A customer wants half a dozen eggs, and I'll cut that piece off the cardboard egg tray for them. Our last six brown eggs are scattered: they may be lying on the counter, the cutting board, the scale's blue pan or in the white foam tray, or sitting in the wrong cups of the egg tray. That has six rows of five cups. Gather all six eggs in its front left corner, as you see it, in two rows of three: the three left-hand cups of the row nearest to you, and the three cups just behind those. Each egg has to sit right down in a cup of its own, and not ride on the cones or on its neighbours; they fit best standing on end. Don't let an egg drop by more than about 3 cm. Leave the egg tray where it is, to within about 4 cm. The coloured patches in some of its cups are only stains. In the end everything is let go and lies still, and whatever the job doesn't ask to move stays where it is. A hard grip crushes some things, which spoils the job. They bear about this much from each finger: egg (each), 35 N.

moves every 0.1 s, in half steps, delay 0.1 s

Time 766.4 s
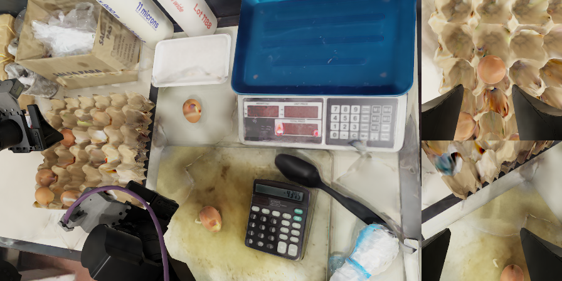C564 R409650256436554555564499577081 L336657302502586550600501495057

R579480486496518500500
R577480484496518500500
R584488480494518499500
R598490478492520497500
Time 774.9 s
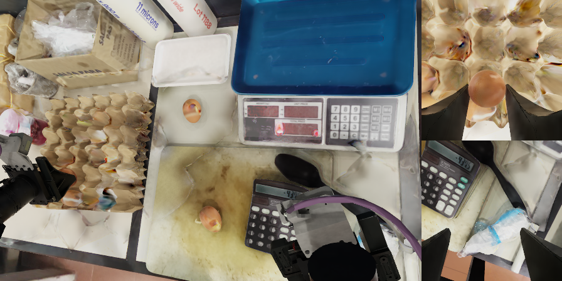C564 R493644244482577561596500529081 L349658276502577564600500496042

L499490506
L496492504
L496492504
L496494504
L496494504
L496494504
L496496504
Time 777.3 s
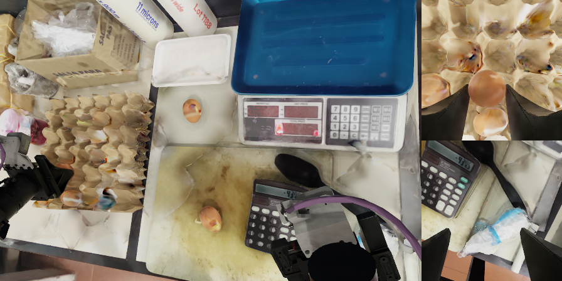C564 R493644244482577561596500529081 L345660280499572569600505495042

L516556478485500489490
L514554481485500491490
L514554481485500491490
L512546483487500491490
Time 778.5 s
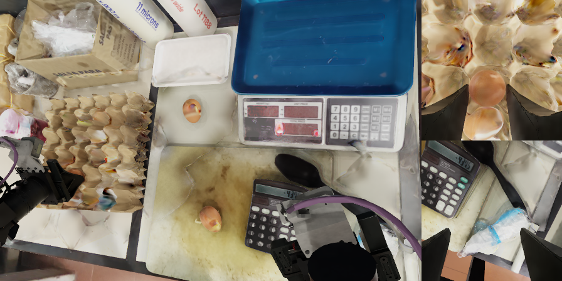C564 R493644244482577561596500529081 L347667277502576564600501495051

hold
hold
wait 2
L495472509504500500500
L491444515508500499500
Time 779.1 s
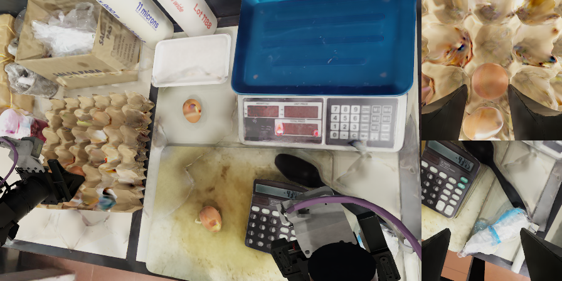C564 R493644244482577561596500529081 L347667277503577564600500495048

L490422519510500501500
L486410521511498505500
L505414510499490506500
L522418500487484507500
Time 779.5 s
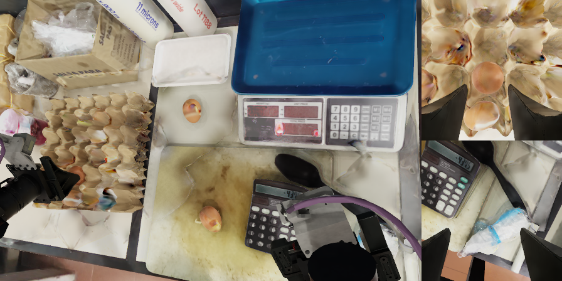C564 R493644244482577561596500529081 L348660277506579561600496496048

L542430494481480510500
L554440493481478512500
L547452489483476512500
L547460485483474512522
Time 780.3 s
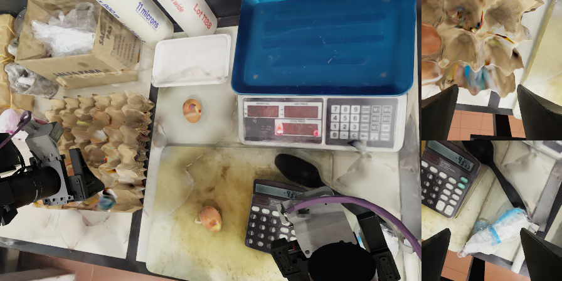C564 R493644244482577561596500529081 L372655269501594534600496509070

L543480492489478507500
L563486488484478506500
L544490498490480505500
L542500498488480505500
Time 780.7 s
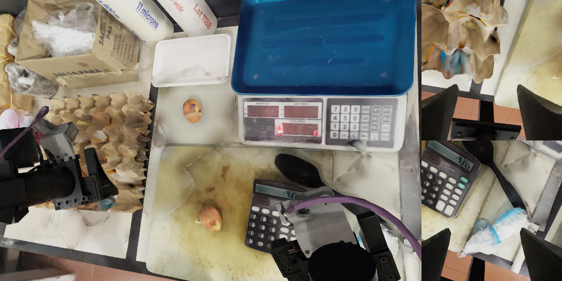C564 R493644244482577561596500529081 L382654266499597524599497516070

L550506495482478504500
L567512489478480502500
L548508499486482503500
L550506499488480503500
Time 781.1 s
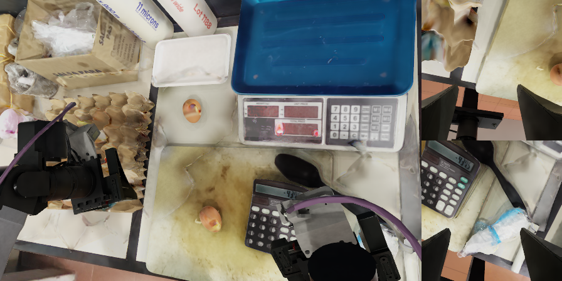C564 R493644244482577561596500529081 L392657262500599511597498523070

L556504496486480501500
L572510493482480500500
L554508499486482499500
L558506498486482497500
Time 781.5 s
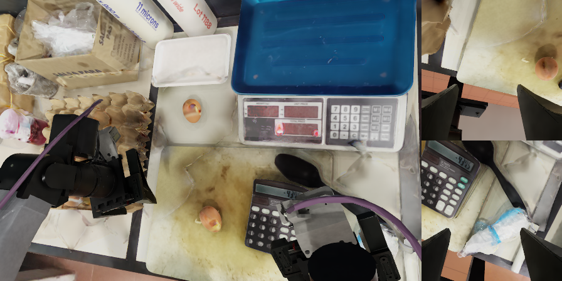C564 R493644244482577561596500529081 L402659260500600500595500530070

L568504495485480495500
L586508491481480492500
L566506497487484493500
L564508498485482493500
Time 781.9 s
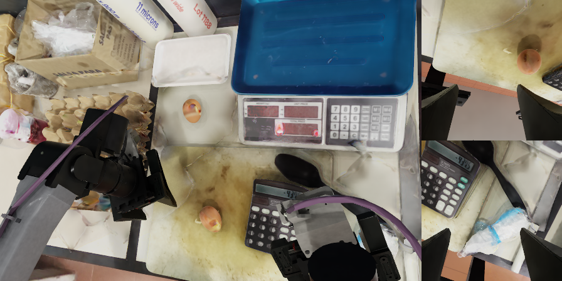C564 R493644244482577561596500529081 L413661257503599489593501537070

L564506496483482492500
L570510493483482492500
L560508494485484491500
L550508497487486491500
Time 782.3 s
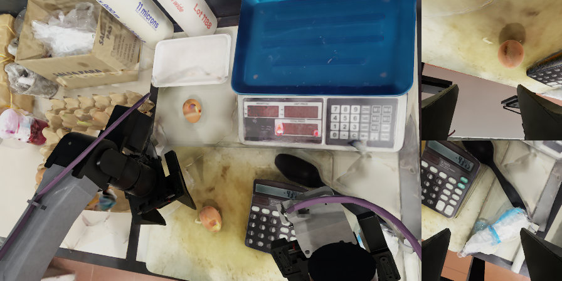C564 R493644244482577561596500529081 L422664255509598480590501544070

L540506500487488493500
L536508500489490493500
L530506501491490495500
L526504501491492495500
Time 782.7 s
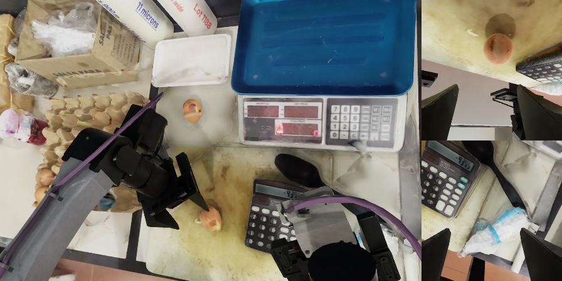C564 R493644244482577561596500529081 L427665254514596474587501549070

L520502504496494496500
L515508505
L511510507
L509516505498500500500
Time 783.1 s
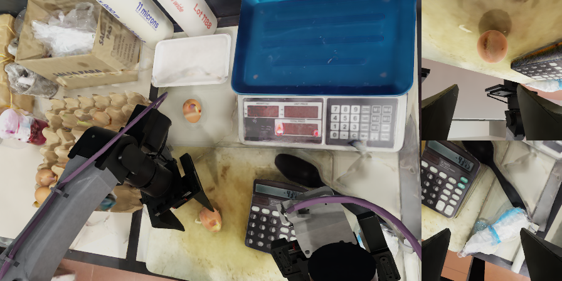C564 R493644244482577561596500529081 L429666254516595472586500551070

L506516503
L504514502
L504510502
L502506502
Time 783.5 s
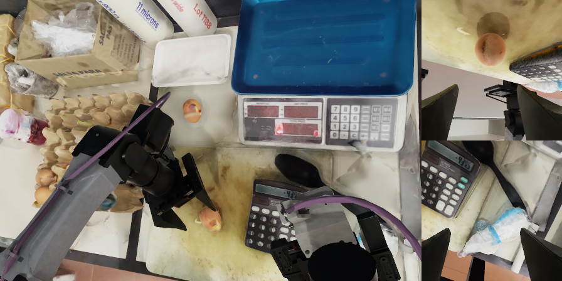C564 R493644244482577561596500529081 L429667254517594471586501552070

L502506502
L502506500
L502506500
L502504502
hold
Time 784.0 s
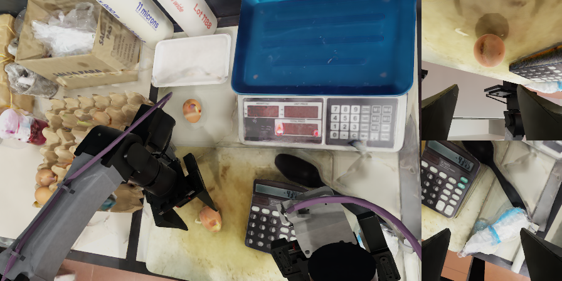C564 R493644244482577561596500529081 L430668254517594470586501551070

hold
hold
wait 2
L500520502
L500536502
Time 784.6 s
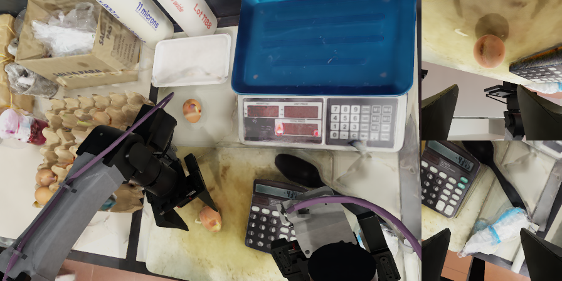C564 R493644244482577561596500529081 L430668255517594471586500551070

L499544494
L494536480492502503500
L494532480492502503500
L494528484494502503500
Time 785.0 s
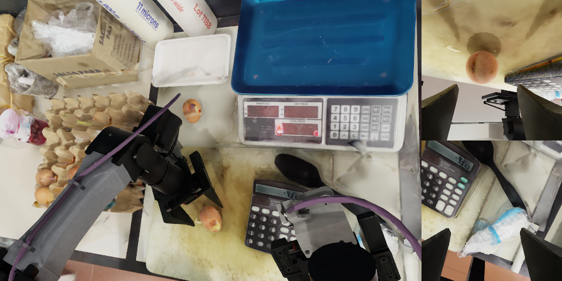C564 R493644244482577561596500529081 L431673256517595473586499551070

L492530485494502503500
L492530483494502503500
L492528483494500503500
L492526483494500503500
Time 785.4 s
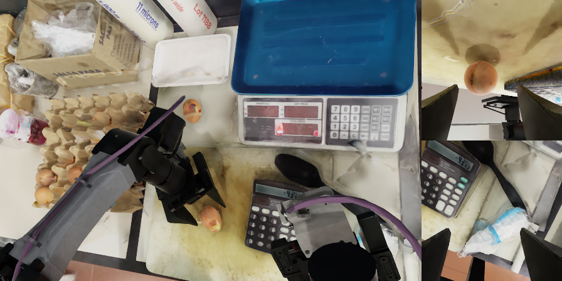C564 R493644244482577561596500529081 L431677256517595473586498551070

L492526483494500503500
L492522483492502503500
L492516483492502503500
L492512485494502503500
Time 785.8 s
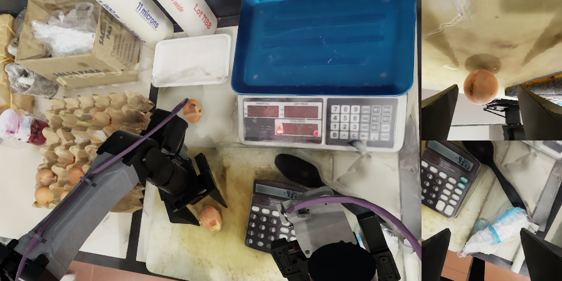C564 R493644244482577561596500529081 L431679256517595473586499551070

L492508485
L492506485
L492506485
L495504488
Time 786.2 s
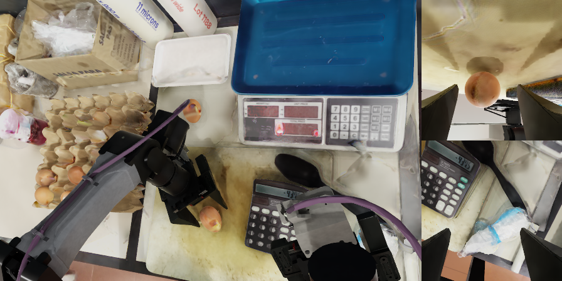C564 R493644244482577561596500529081 L430680255517594471586500551070

L495502492
L498500496
hold
hold
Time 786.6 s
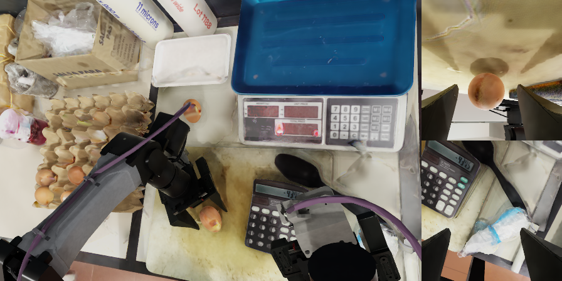C564 R493644244482577561596500529081 L430680254516594470586501551070

hold
L500498500500500500460
L500498500500500500460
L500498502502500500476
L500498502502500500489
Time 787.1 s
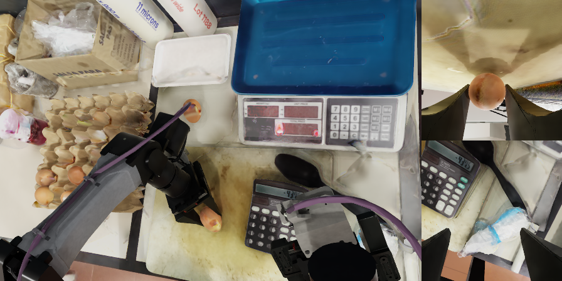C564 R493644244482577561596500529081 L430681254516594470586501550040

L500498500500500500489
L500498500500500500489
L503478512504500502490
L508458521506500503490
L504448524513494505490
L501446530523490506490
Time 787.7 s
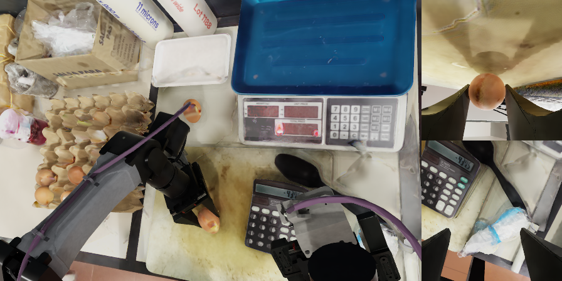C564 R493644244482577561596500529081 L430678254514594470587503550040

L476442524529482511490
L456434522534476517490
L433438517534470519490
L417448516530468521490
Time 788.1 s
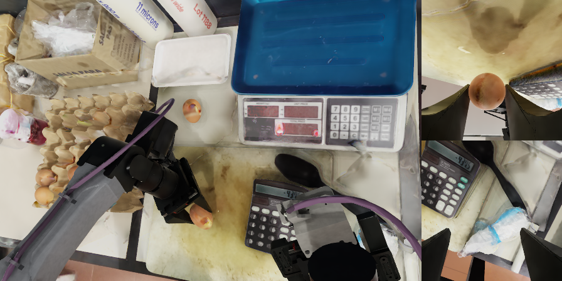C564 R493644244482577561596500529081 L426670255510598484583500555040

L423462516524470520490
L421466516524472522490
L419466514524474522490
L419466514522474520490
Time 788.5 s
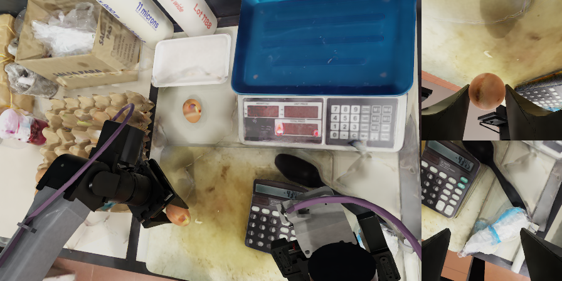C564 R493644244482577561596500529081 L414665256501600496575501566040

L415462514524474522490
L411462513524472524490
L415464510522474522490
L411462511522474524490
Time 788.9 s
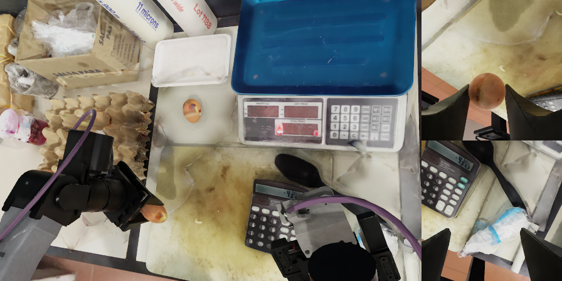C564 R493644244482577561596500529081 L402660258491599507567501574040

L409462511521474526490
L414466509519474526490
L410466509521474526490
L404466508521472528490
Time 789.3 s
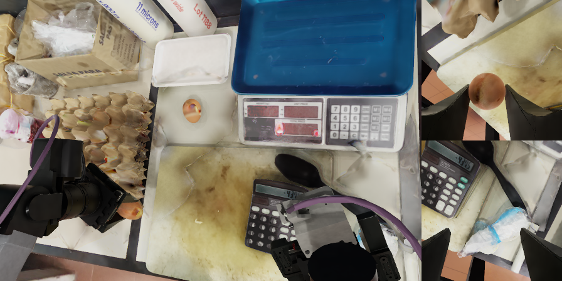C564 R493644244482577561596500529081 L391656259479597514559501581040

L410466507519474526490
L408468507517474528490
L404468508517474530490
L410470505515476529490
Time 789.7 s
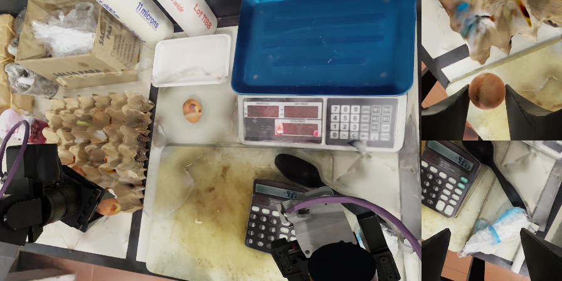C564 R493644244482577561596500529081 L378652261466592519549500587040

L406472503515476531490
L402474504515476533490
L406478501511476531490
L403478498509476533490
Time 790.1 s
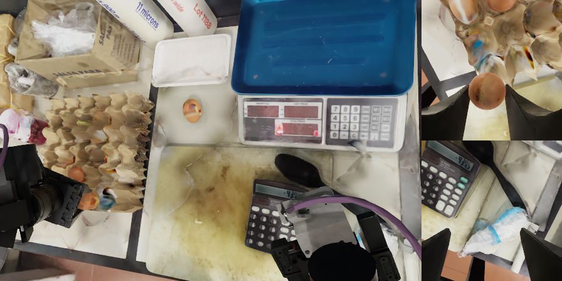C564 R493644244482577561596500529081 L365650263452585521539499592040

L400482500510476535490
L405484495507478533490
L403490492505476534490
L399494494504474536490
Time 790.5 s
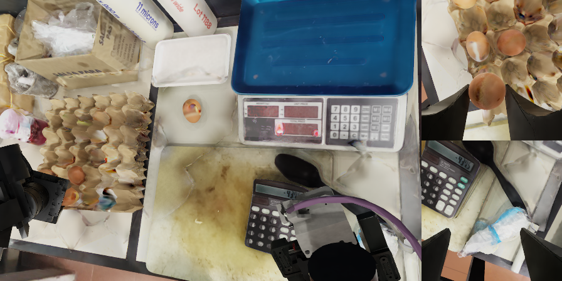C564 R493644244482577561596500529081 L353649265438576521529497596040

L413496491501476532490
L420504488497476532490
L429512489495478531490
L433514489495478529490
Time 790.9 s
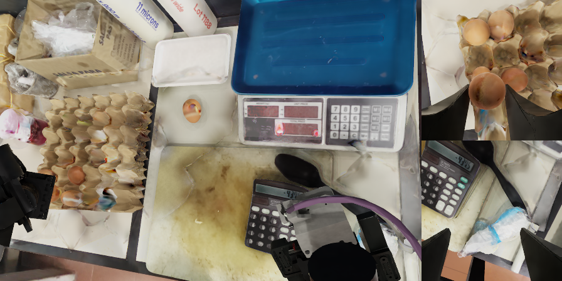C564 R493644244482577561596500529081 L342649267426565518520495598040

L446512485494480523490
L454512484494480521490
L460514486496480520490
L464516485496480520490
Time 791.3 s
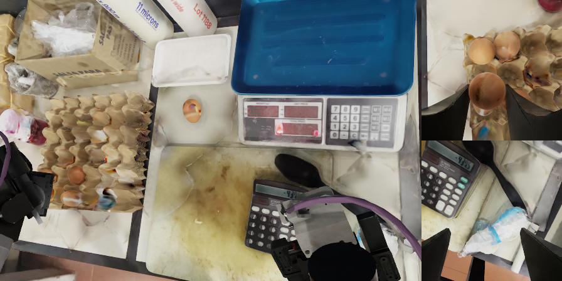C564 R493644244482577561596500529081 L336652267419557513514498599040

L468514485496482519490
L475512488498484516490
L481512490499488512490
L485516491499490510490
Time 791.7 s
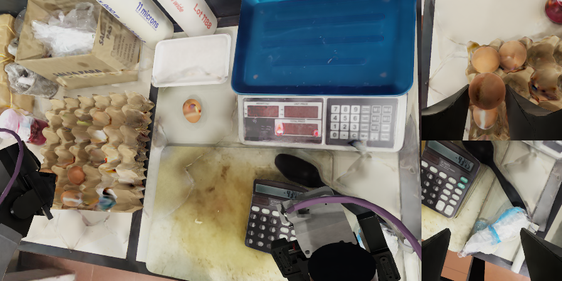C564 R493644244482577561596500529081 L334654266415552508509499600040

L487512491499492506490
L487508491499492506490
L489504493498492504490
L489502495498492504490
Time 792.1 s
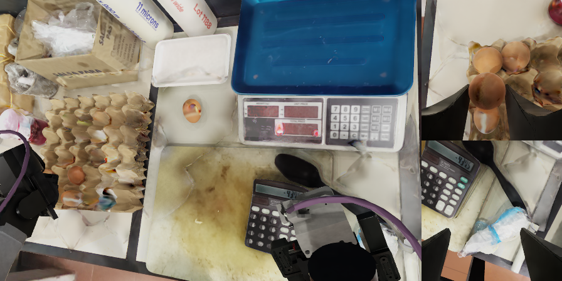C564 R493644244482577561596500529081 L333656266415551507508500600040

L489502495498494504490
L489500495500494504490
L492496497500494504490
L492498499
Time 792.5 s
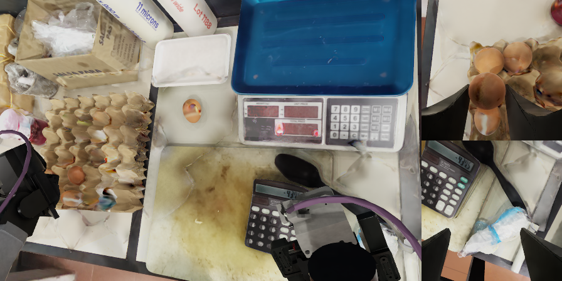C564 R493644244482577561596500529081 L333656265414551506507500600040

L494498501
L496496500
L496494502
L498494502
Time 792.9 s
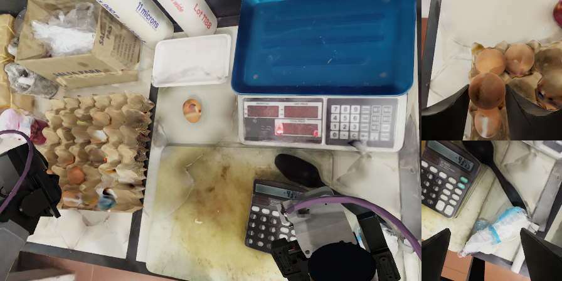C564 R493644244482577561596500529081 L333657265413550504505501600040

L498494502
L498494502
L496494504
L498494504
L498494504
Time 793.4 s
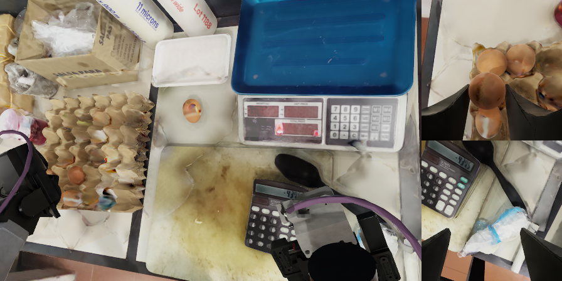C564 R493644244482577561596500529081 L332656265413550504505500600040

L500496502
hold
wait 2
L498514502
L496526502
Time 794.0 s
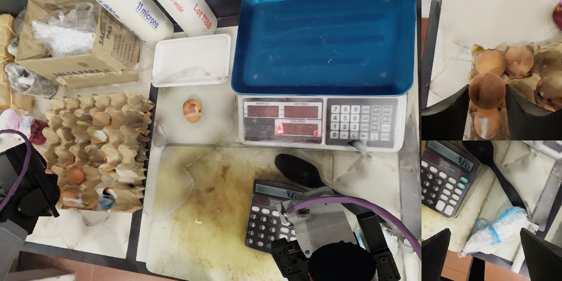C564 R493644244482577561596500529081 L332656265413550504505500600040

L496538502
L499540492494502499490
L504546483490502497490
L506548481490502497490
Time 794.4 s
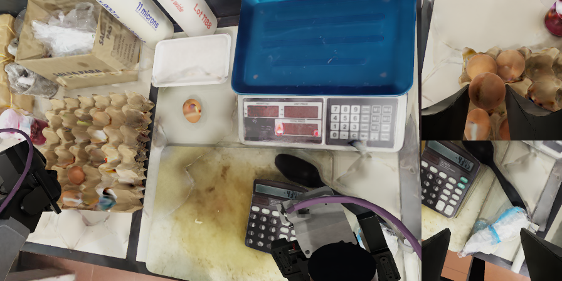C564 R493644244482577561596500529081 L331657268413548506505495600040

L506550483490502497490
L506550481490502497490
L506548481488502497490
L506546481488502497490
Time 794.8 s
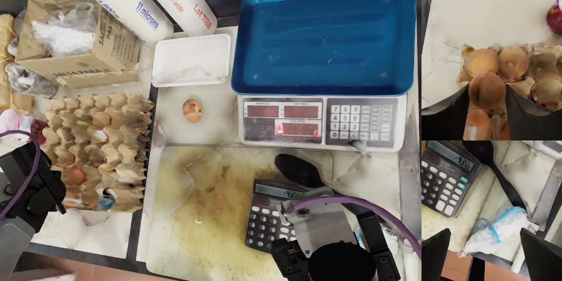C564 R493644244482577561596500529081 L331660268413548506505495600040

L506542481490502497490
L506540481490502497490
L508540481489502495490
L508540481487502495490
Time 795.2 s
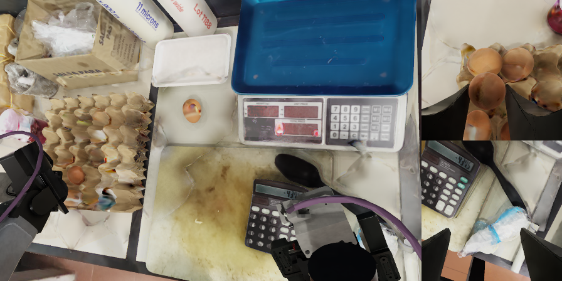C564 R493644244482577561596500529081 L330661268412547506504495600040

L508540481487502495490
L508540481489502495490
L509534485491502495490
L505516493496502496490
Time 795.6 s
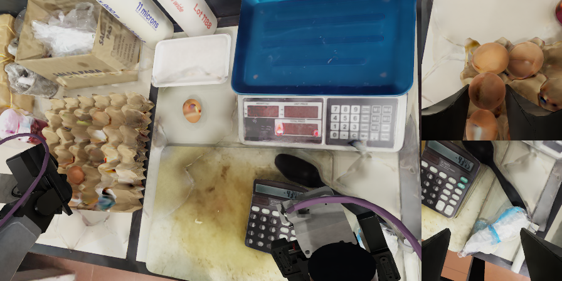C564 R493644244482577561596500529081 L331665266413549504504500600040

hold
hold
hold
hold
